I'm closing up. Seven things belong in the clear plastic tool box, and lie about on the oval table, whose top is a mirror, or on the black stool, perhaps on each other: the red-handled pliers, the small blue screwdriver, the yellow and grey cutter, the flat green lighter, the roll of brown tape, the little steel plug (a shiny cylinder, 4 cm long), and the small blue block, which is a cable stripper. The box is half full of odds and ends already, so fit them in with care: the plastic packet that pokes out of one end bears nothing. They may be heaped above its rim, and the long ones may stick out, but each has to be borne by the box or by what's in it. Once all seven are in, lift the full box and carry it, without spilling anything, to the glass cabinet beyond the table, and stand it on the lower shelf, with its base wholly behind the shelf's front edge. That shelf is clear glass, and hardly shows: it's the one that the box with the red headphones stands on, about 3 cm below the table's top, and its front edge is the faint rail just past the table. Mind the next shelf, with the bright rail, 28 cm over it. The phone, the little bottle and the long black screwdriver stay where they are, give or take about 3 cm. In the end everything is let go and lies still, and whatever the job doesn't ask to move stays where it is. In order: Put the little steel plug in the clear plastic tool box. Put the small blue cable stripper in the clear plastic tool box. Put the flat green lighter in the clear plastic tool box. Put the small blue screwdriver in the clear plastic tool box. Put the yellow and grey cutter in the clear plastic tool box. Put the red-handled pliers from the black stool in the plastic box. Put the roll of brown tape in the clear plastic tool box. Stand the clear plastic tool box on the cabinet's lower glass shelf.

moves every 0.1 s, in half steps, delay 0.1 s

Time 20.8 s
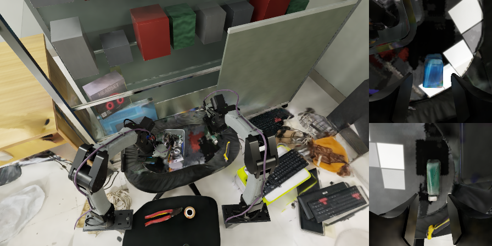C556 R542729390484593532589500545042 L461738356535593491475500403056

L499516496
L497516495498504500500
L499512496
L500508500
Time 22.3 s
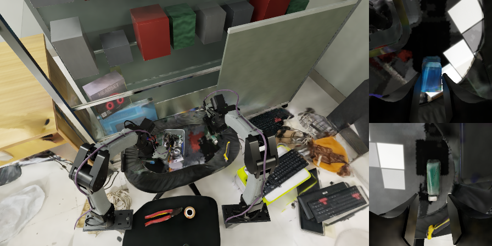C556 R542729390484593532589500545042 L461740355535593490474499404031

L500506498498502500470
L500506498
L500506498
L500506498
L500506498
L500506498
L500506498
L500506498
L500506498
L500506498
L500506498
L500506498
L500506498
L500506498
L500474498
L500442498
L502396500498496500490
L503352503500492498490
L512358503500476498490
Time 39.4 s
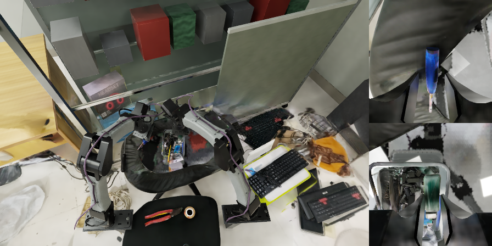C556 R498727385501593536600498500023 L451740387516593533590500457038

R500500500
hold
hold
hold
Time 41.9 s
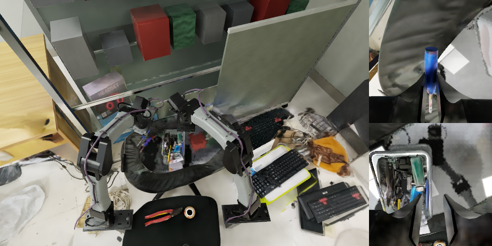C556 R507714381502593537600500495031 L452731388516594531590499456014

R563512487499506498500 L517422482502488500490
R562514491500504500500 L539430477502480500490
R583518484500506500500 L561424478504472499490
R561506495 L551434486507476498490
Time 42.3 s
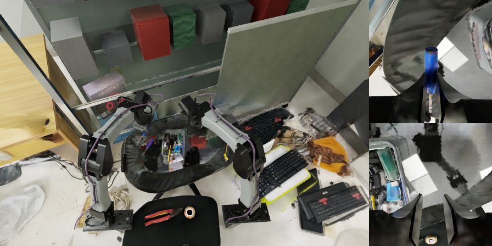C556 R520715377506594534599498489031 L455722388514594530591500459014

R558502498504502501504 L551456486505470497490
R561508497504500501500 L551476484500462498490
R580518485500502500500 L565482488500456498490
R562514491 L554484491502466499490
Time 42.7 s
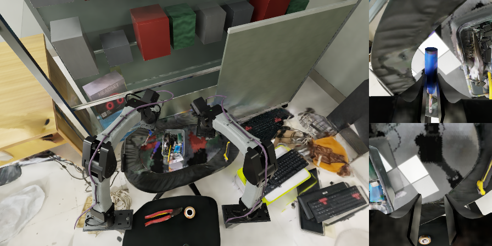C556 R531715374507594535599498485034 L464717386511594533595501469014

R559508494502500500500 L554486489502464499490
R560510492502500500500 L554484489502460499490
R579516483498502500500 L566482494504456499490
R562512491 L551484492504466499490
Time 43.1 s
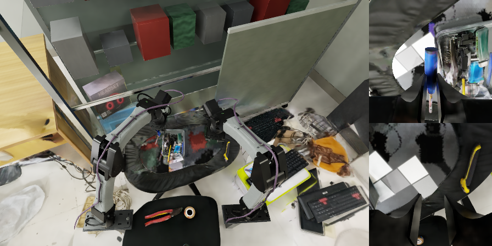C556 R542716372508594535598499480034 L474717385506594534598501482014

R555520493500498498500 L542486488502468499490
R550530492500496498500 L530486489502468500490
R555538487499498498500 L528484495502470500490
R555532493 L528486495502474500490
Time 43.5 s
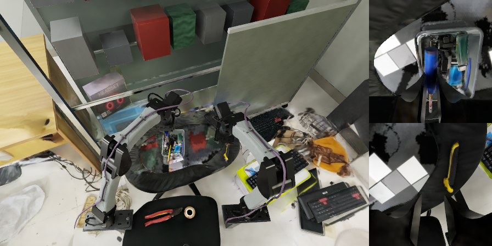C556 R551718369509594534597499477034 L483716384502594535600501493014

R534520503 L519488490502480500490
R519524505502494500500 L506488491502484500490
R511528505502494500500 L498488493502488500490
R512534503 L499486498504490499490
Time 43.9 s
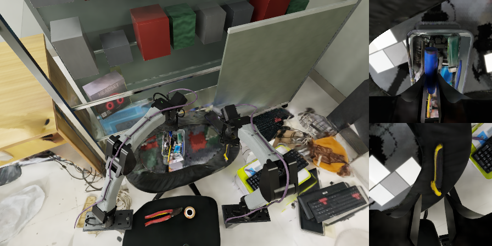C556 R557721368511593534597498475034 L486716383499594535600501499014

R512532503 L500486500504492499490
R509526504 L500486500504492499490
R509524506 L500486500504494499490
R509524504 L502488500
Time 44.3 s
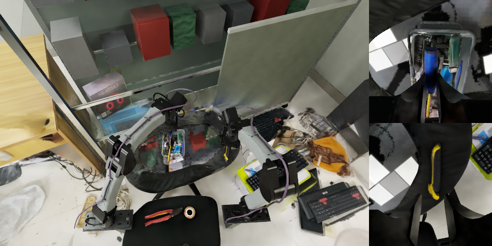C556 R559724367511594534597498475034 L486716383498594535600501502014

R509524504 L502490499
R507520504 L502490499
R505514503 L500490500
R505510505 L500490500
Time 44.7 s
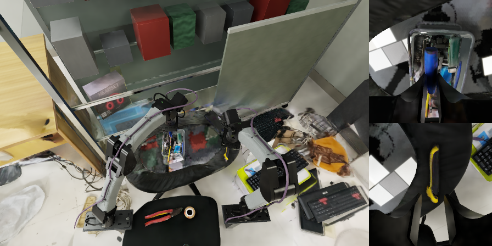C556 R559726367510593534597498475034 L486716383497593536600501504014

R505510503 L500490500
R506510501 L500490500
R504510501 L498492500
R504508499 L500492500
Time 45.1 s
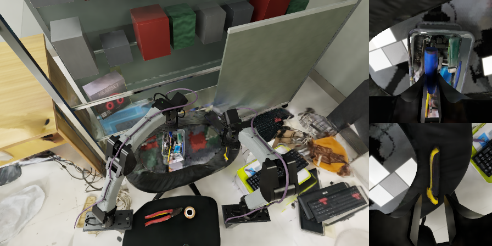C556 R560727368510593535597499476034 L486716383497593536600501504014

R502506500 L498492500
R500504500 L498492500
L498492500
L498494500
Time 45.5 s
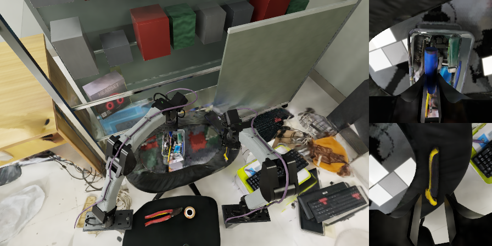C556 R560727368510593535597499477034 L486716383497593536600501504014

L498496500
hold
hold
L498506500
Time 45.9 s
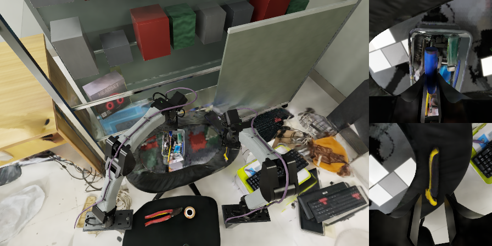C556 R560727368510593535597499477034 L486714383498593537600501504014

L498504500
L498504500
L498504500
L500504500
L500504500
L500504500
R499526510504502501500 L507526506503500497490
R497548520508504502500 L515548512507500496490
R499564514506504501500 L511560507505500497490
R499564512504504501500 L512552509505500495490
R499550506500504500500 L510528509505500495490
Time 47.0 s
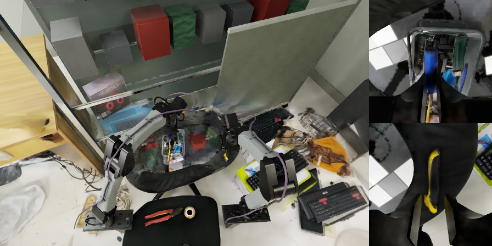C556 R560734367510593535597499477034 L485723382496594534600503504014

R499534504500504500500 L509512506505500495490
R498518508 L511500507505500495490
R499512506 L509498506505500495490
R499510506 L509498504505500495490
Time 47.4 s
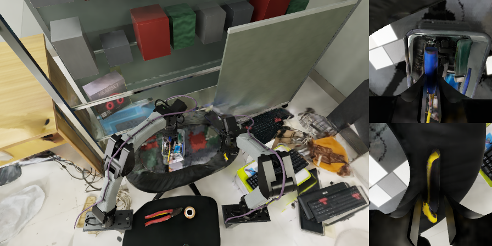C556 R560739367510593535597499477034 L485726382496594534600503504014

R499510504 L509498504505500495490
R499508504 L507498504505500495490
R500508502 L509496504505500495490
R500508502 L509496504505500497514
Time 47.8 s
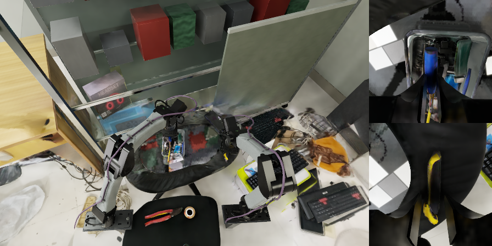C556 R560739367510593535597499477034 L485726382496594534600502504014

R501504502 L507496504503500497508
R501504502 L506498501500500498506
R500504502
R500504502
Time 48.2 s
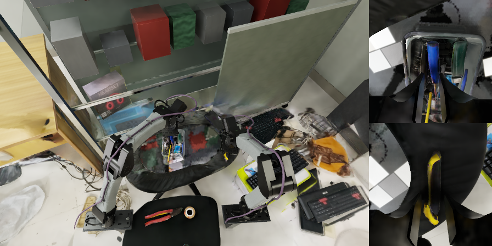C556 R560739367510593535597499476034 L486725382498593536600501504021

R500504502
R501504502
R501504502498500500465
R501504502498500500465
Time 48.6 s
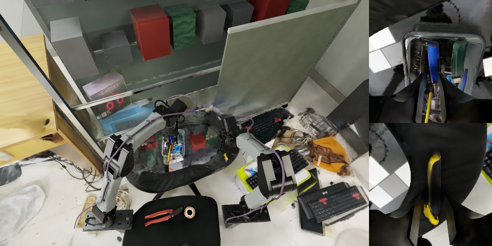C556 R560739367510593535597499475028 L486725382498593536600501504021

R500504500498500500479
R500502498498500501479
R500502498498500501479
R499502496 L500472498
L501442496
R499502496 L501444496
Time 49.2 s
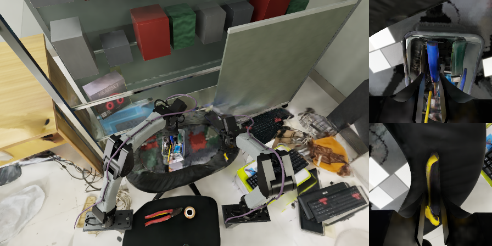C556 R560739368510593536597499475022 L486723383498593537600500504021

R499502496 L495466464497514503505
R501502496496500499484 L486496426492526508505
R499502496498500500484 L484500416490532508500
R499480496498500500484 L491492415495538503505
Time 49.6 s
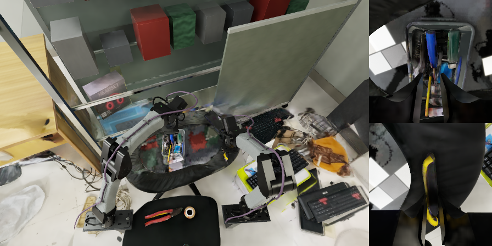C556 R560739368510593536597499475017 L486716378500593537600501499025

R499458496 L497492421500542498505
R501448496 L498504427500540500500
R500420500 L503508431500542498505
R498400500 L508510436501542496505
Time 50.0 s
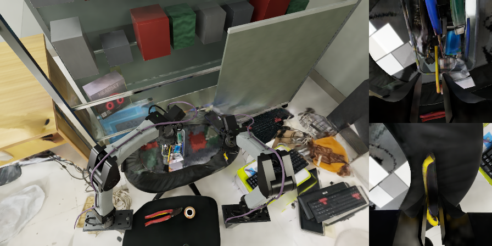C556 R560737368511593534597498475017 L484714364504593536598502482031

R499384496 L503514431500542498500
R479384493500496502490 L505510425501544496506
R460390488500494502490 L505508423501546496506
R451402483500492500490 L504508427501544496500
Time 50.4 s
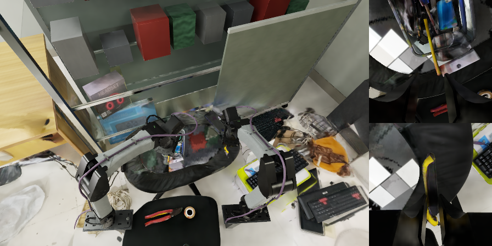C556 R559725371510593535597499474017 L483715352511594534593502464038

R435434481498490500490 L505510431501542496505
R430460484497492497490 L504512429500542498505
R424476489495492497490 L502514426500542498500
R422480497497494495490 L503514424499542498505
